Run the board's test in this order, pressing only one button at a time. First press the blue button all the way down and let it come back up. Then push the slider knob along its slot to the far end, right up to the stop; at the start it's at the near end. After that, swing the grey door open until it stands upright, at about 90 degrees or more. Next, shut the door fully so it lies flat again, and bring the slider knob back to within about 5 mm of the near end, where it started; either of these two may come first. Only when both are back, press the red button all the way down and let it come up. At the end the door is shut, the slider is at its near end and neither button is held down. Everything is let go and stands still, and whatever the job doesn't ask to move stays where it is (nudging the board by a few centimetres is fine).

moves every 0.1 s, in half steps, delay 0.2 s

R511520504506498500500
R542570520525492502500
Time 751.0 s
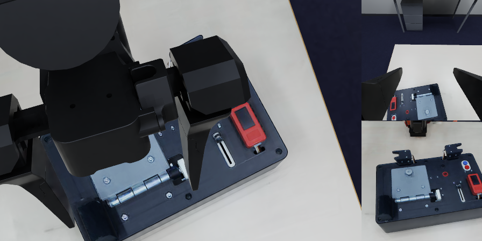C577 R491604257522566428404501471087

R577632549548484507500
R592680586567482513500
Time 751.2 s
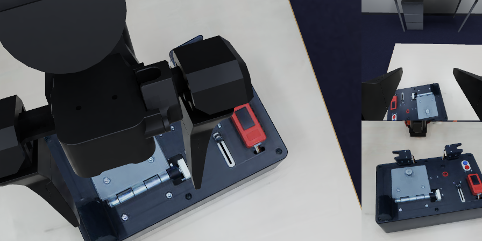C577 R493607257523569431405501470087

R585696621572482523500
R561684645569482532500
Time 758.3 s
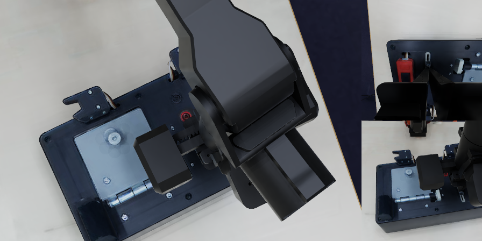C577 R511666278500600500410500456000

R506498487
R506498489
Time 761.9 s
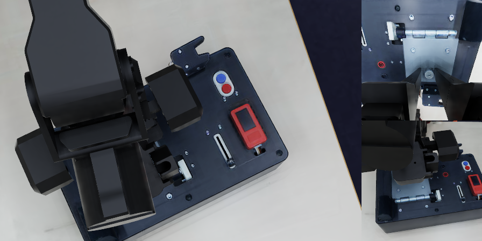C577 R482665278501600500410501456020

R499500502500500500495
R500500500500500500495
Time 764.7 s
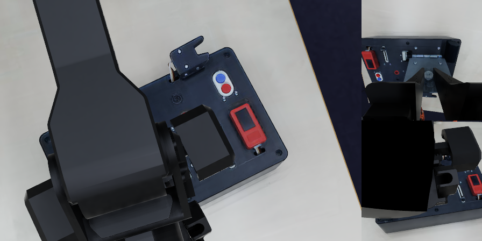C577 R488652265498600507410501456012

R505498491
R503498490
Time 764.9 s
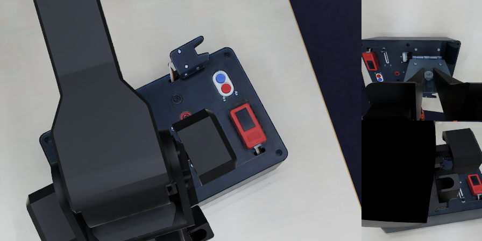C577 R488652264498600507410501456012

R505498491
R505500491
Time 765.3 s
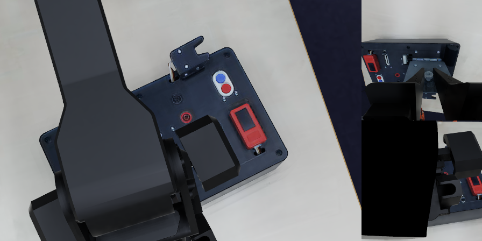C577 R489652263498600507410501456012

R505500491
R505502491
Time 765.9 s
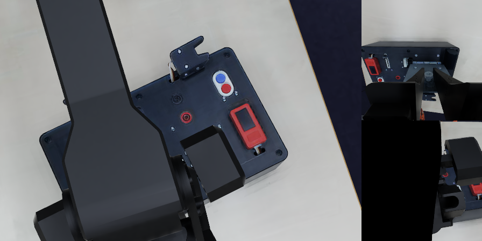C577 R490652261498600508410502456012

hold
hold
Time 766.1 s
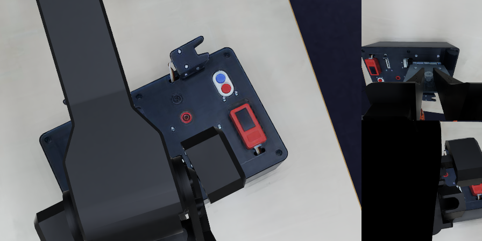C577 R490652261498600508410502456012

R495498509
R492498518
R488498525
R486500525498500499500
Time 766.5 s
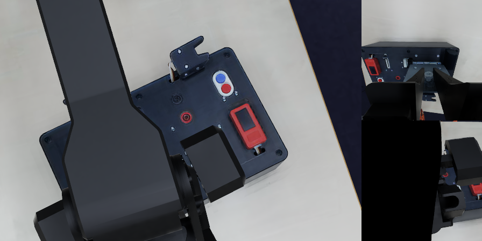C577 R490652261498600507410501456012

R488502525
R488504524496500499500
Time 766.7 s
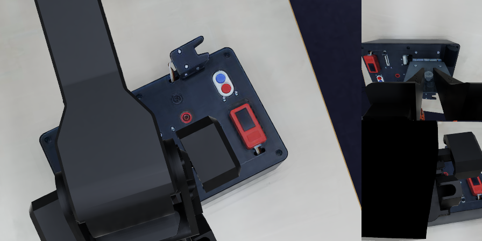C577 R489652264498600507410501456012

R488506524
R488510524496500499500
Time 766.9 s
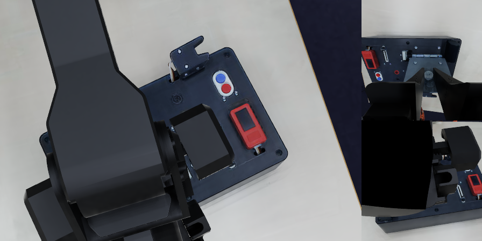C577 R487652266498600506410501456012

R489512522
R489512522
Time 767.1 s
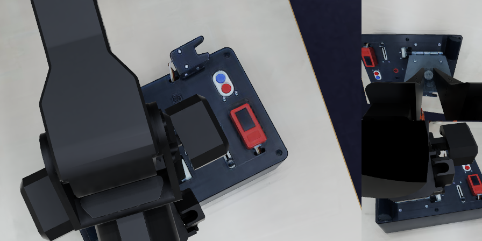C577 R486653268499600505410501456012

R490514520499500497500
R490516520
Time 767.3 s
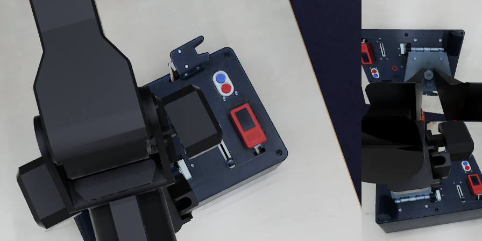C577 R485654271499600504410501456012

R490520520499500497500
R493520517
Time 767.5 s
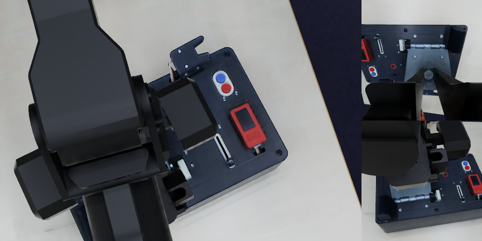C577 R484655273500600504410501455012

R493522515498500499500
R494522513
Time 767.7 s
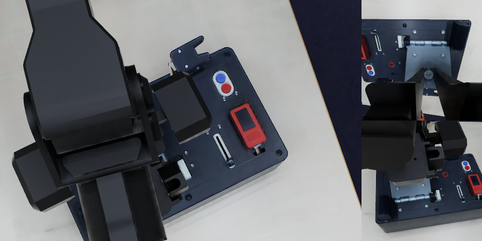C577 R483657275500600503411502455012

R497514510
R496514505498502499500
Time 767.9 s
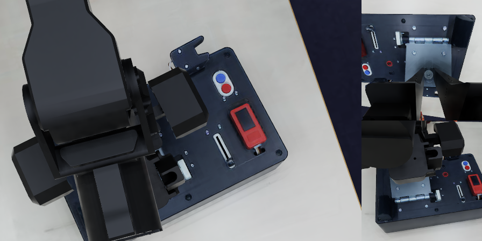C577 R483659276500600502411501455012

R498516506
R498516508498500499500
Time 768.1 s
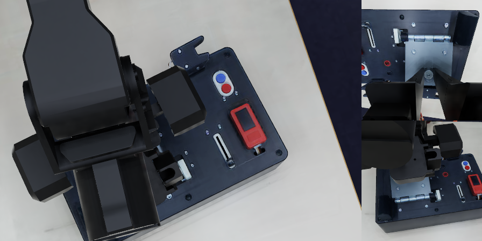C577 R482661277500600502411501455012

R498514506
R497516503
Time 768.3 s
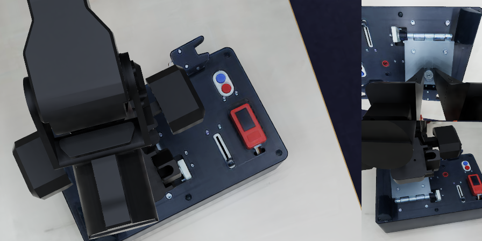C577 R482662277500600501410501455012

R499512504
R499510502499500497500
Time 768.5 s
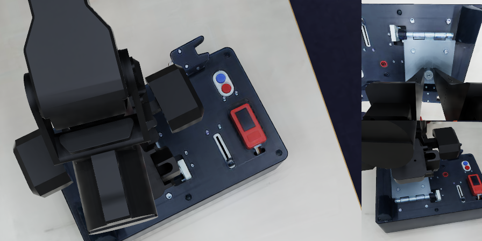C577 R482664278501600500411501455012

R499510502
R499508502
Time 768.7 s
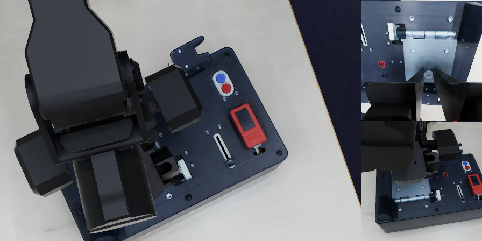C577 R482665278501600500411501455012

R499504502
hold
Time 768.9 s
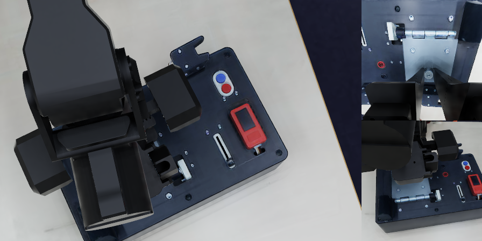C577 R482665278502600499410501455013

R499504502502502501514
R499504502502500501513
R501504503500500500507
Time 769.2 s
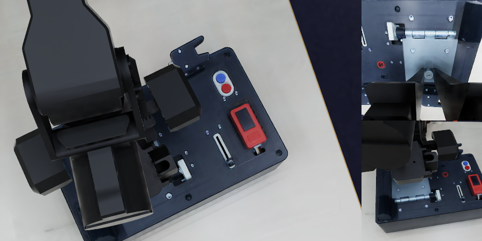C577 R481665278502600499410501456015

hold
hold
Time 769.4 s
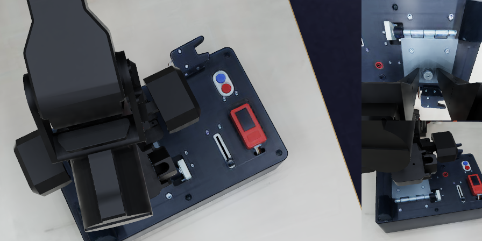C577 R481666278501600500410501456025

hold
hold
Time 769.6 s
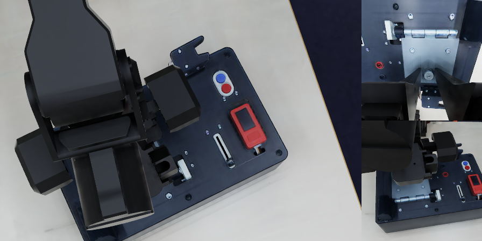C577 R481666278501600500410501456023

hold
R500488500
R500478500
R500470500
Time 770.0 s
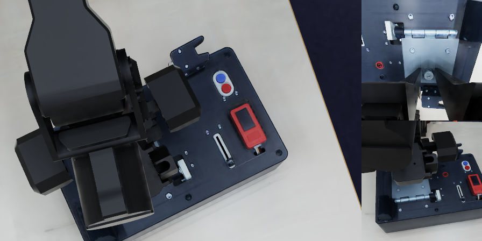C577 R482666278501600499410501456023

R500472500
R500484500
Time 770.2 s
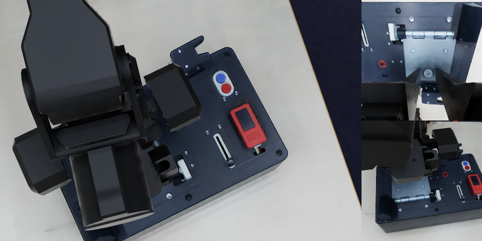C577 R482663278501600499410501456023

R498494499
hold
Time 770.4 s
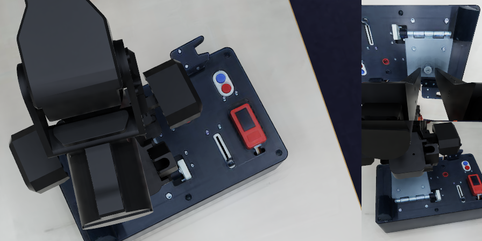C577 R481661278501600499410501456023

hold
hold
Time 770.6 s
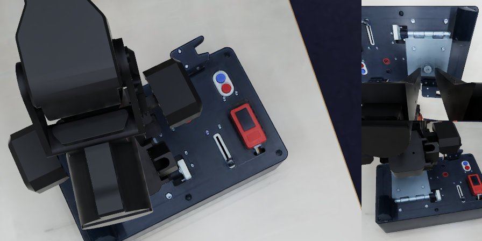C577 R481660278501600499410501456023

R513500493
R548494475
R593494458
R628496454
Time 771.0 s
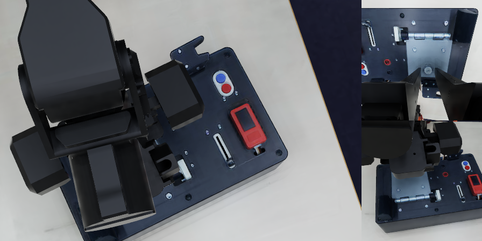C577 R483660277501600499410501456023

R641502465
R630506480
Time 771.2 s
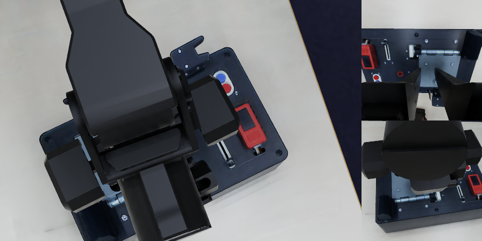C577 R494660272501600499410501456023

R588508492
R537504497
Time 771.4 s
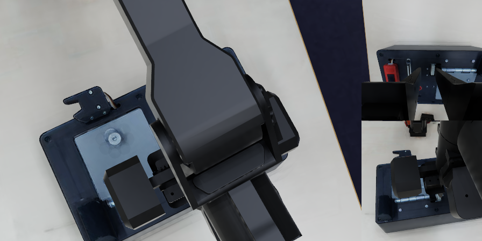C577 R508660269501600499410500456023

R506502500
hold
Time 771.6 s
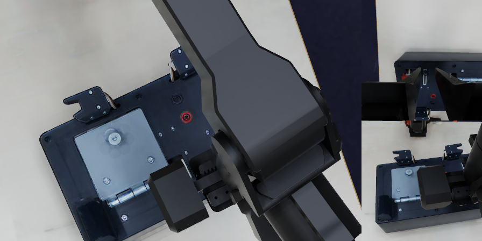C577 R516661269501600499410500456023

hold
hold
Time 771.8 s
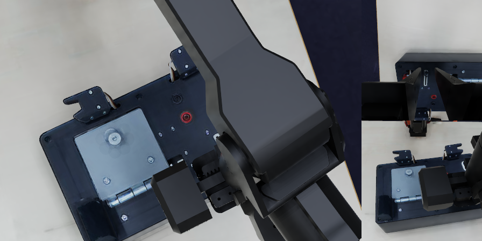C577 R516661268500600499410500456023

R500508500500500500477
R500516500500500500477
R500518500500500500491
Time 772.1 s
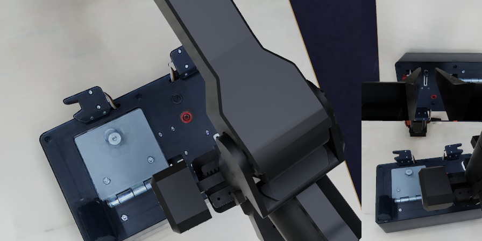C577 R516661269500600500410500456017

R501518503
R501516504
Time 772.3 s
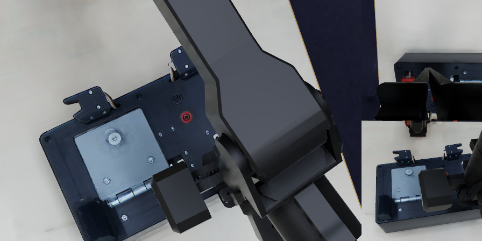C577 R516663269500600499410500456000

R498516506
R493510515
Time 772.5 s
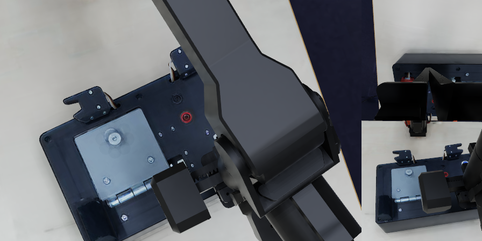C577 R516665269500600499410500456000

R489504522
R493500515
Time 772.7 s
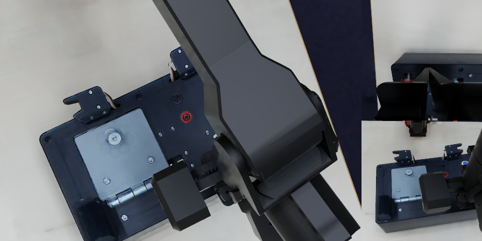C577 R515666270500600500410500456000

R493500515
R491500516
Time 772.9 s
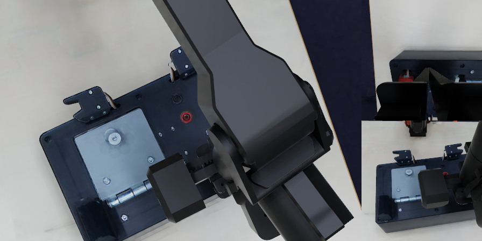C577 R515666271500600499410500456000

R493502517
R493500515
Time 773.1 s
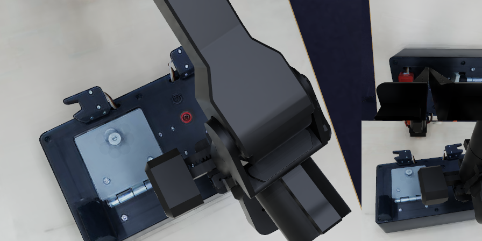C577 R514666273500600499410500456000

R493502515
R493502515
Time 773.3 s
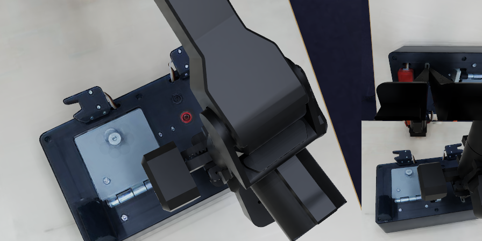C577 R513666274500600499410500456000

R494502511
R494500511
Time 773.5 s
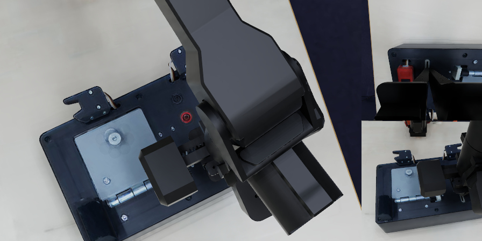C577 R512666276500600499410500456000

R498500508
hold
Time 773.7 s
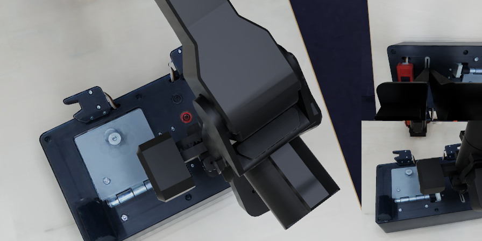C577 R512666277500600499410500456000

R500490500
R501476498
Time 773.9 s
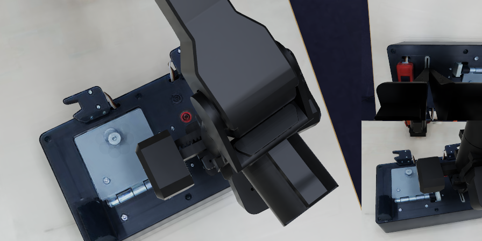C577 R512666277501600498410500456000

R502470501
R502470501
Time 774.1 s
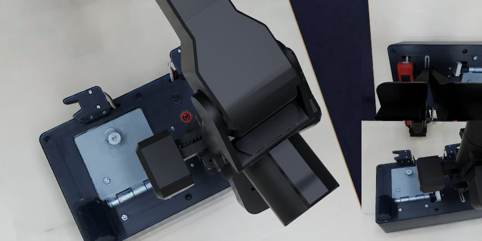C577 R512665277500600499410500456000

R502482501
R500492500
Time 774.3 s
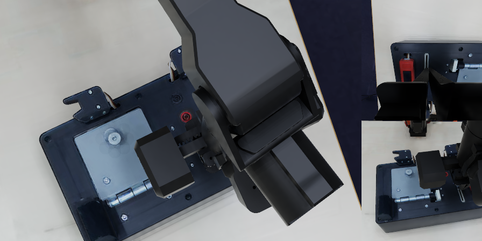C577 R512662277500600499410500456000

hold
hold
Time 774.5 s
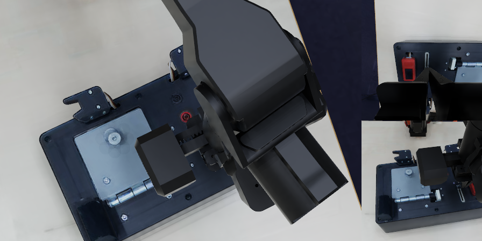C577 R512661277500600499410500456000

R503502522
R509508570
R509518610
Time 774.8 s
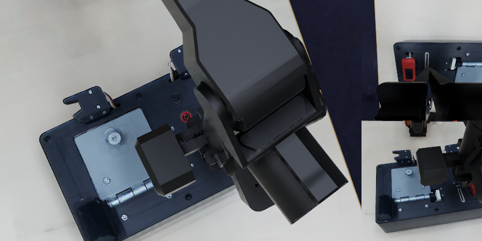C577 R512661278500600499410500456000

R504516594
R499508544
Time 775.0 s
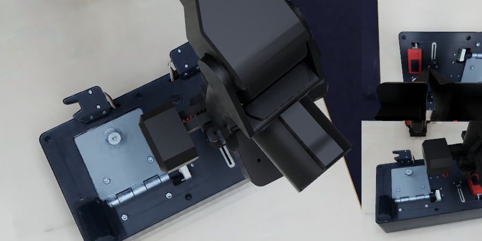C577 R513662286500600499410500456000

R498500508
hold
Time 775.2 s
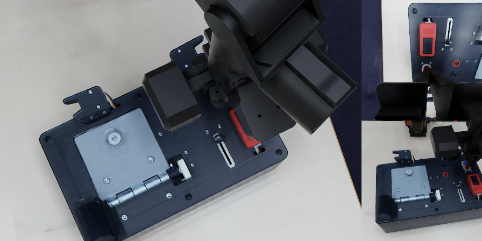C577 R513663295500600499410500456000

hold
hold
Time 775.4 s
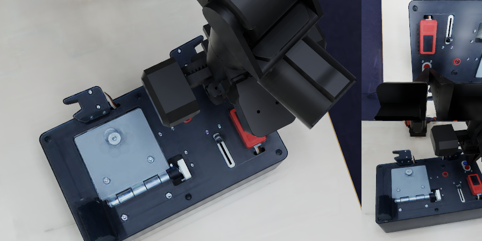C577 R513663295500600499410500456000

hold
R500506500
R499508502
R499510502
R499508502
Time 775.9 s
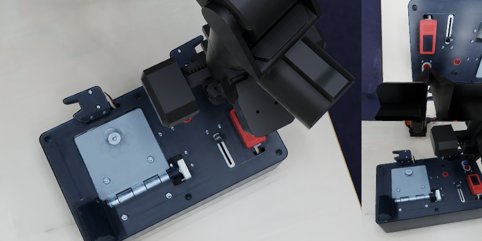C577 R513663295500600499410499456000

R502508501
R503508499
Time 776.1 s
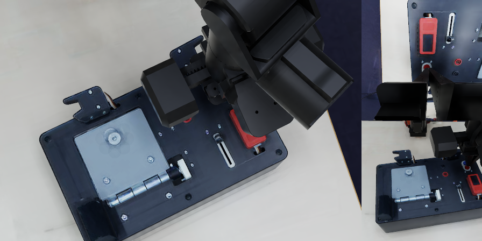C577 R513664295500600499410499456000

R501508498
R498510499
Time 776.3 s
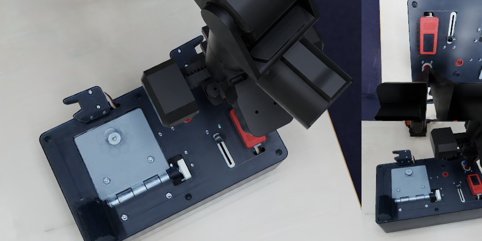C577 R513665295500600499410500456000

R500510500
R502510501
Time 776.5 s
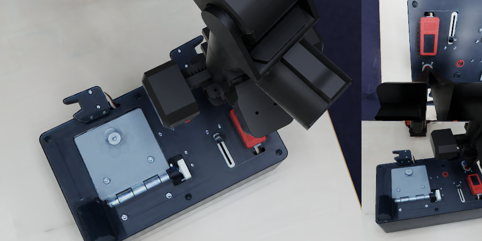C577 R513666295500600499410500456000

R500508500
R500508500
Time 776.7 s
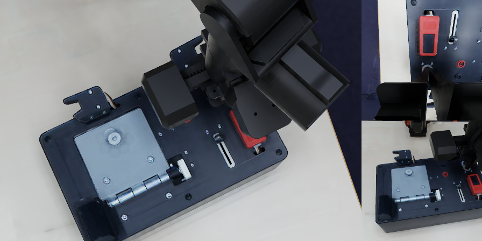C577 R513667295500600499410499456000

R500504500
R500500500
